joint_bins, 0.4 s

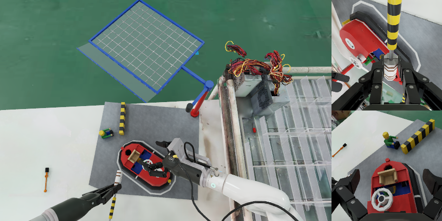R joints 82 -68 -71 31 -39 -49 12, 560 66 154, 36 81 -47, 76 -54 -35, 98. L joints -72 35 68 -77 64 39 100, 432 178 103, 38 -57 -73, 3 80 -60, 22. Camera 447 23 918, 34 -3 -94, 3 -100 4

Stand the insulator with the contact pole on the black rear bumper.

128 127 128 126 128 128 127 251 130 128 130 127 115 114 84 0
